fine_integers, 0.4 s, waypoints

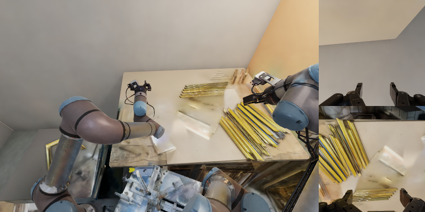R 379 -453 432, 49 0 -87, 0 100 0, 88. L 777 101 250, 99 5 -15, -3 99 12, 54. Camera -64 -16 940, 66 -1 -75, -3 -100 -2
37885,-45282,43228,3,26322,-4,8755,77707,10077,24994,602,17225,1238,5379

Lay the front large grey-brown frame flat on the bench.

37886,-45282,43231,3,26321,-4,8760,73091,43,25994,31,15729,-35,5431
